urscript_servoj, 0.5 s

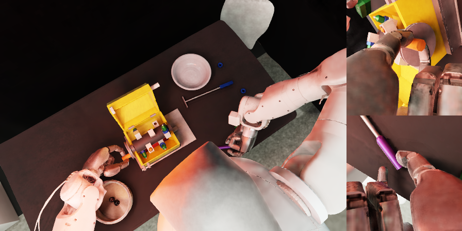R joints 111 -64 -72 113 105 -47 -29, 169 -231 25, 30 56 -77, 86 -51 -4, 23, tips -51 -77 196, -49 -109 197, -28 -77 96, -8 -81 89, 10 -88 81. L joints 58 -70 18 112 -70 18 -16, 371 125 131, -30 -57 -76, 93 0 -37, 16, tips -49 81 192, -48 104 192, -29 79 95, -10 81 92, 9 87 81. Camera 188 45 1038, 22 -17 -96, -61 -79 0
servoj([1.9456, -1.1159, -1.2601, 1.9654, 1.8255, -0.8238, -0.5075]) # right
rq_move(194) # right
set_thumb([-0.051, -0.077, 0.196]) # right
set_index([-0.049, -0.109, 0.197]) # right
set_middle([-0.028, -0.077, 0.096]) # right
set_ring([-0.008, -0.081, 0.089]) # right
set_little([0.010, -0.088, 0.081]) # right
servoj([1.0077, -1.2183, 0.3221, 1.9549, -1.2297, 0.3198, -0.2762]) # left
rq_move(214) # left
set_thumb([-0.049, 0.081, 0.192]) # left
set_index([-0.048, 0.104, 0.192]) # left
set_middle([-0.029, 0.079, 0.095]) # left
set_ring([-0.010, 0.081, 0.092]) # left
set_little([0.009, 0.087, 0.081]) # left

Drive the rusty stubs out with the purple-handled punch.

servoj([1.8849, -1.0391, -1.2600, 1.9245, 1.8548, -0.7472, -0.5254]) # right
rq_move(196) # right
rq_move(255) # left
